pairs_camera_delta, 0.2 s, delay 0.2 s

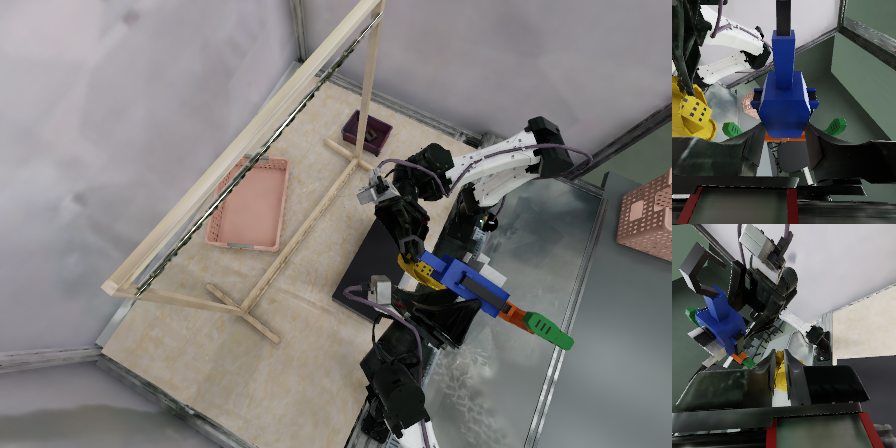R 145 61 664, -18 86 -48, -71 22 67, 14. L 211 126 570, 64 -77 2, 15 9 -98, 62. Camera 1007, 0 -31 -95

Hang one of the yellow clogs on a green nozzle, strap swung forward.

R: position x=+3 y=-1 z=-11 rotation rx=+0.2 ry=-0.8 rz=+0.9 grip=-14 | L: rotation rx=+0.1 ry=+0.0 rz=-0.1 grip=-40
